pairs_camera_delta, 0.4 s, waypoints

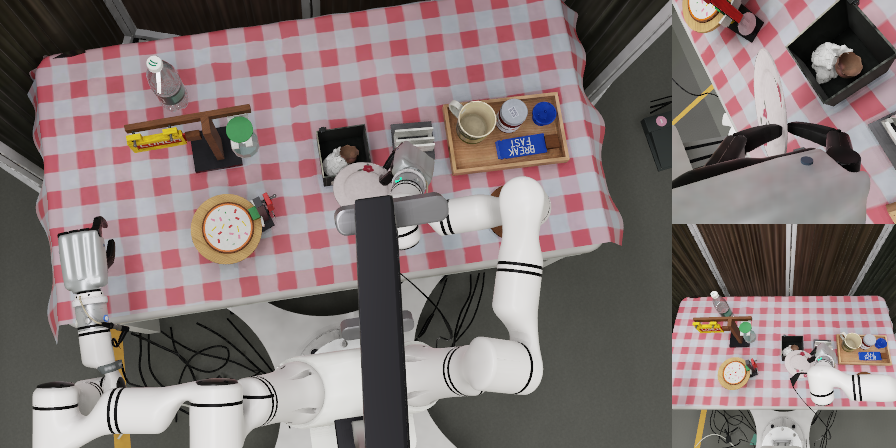R 92 -98 1682, -54 30 78, 37 -75 55, 4, tips 2 85 125, 4 115 131, -8 89 82, -26 88 79, -46 93 78. L -441 20 1618, 17 -41 90, -21 -90 -37, 25, tips -3 71 131, -1 119 138, 9 85 83, 27 86 78, 45 93 75. Camera 1814, 0 -17 -99

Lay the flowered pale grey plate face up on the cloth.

R: position x=-54 y=+56 z=+45 rotation rx=-24.4 ry=+0.7 rz=+6.6 grip=-4 index index_x=+0 index_y=+1 index_z=+0 middle middle_x=+0 middle_y=+0 middle_z=+0 little little_x=+0 little_y=+0 little_z=+0 | L: position x=+0 y=+0 z=+0 grip=+5 thumb thumb_x=+0 thumb_y=+1 thumb_z=+0 index index_x=+0 index_y=-1 index_z=+0 little little_x=+0 little_y=+0 little_z=+0
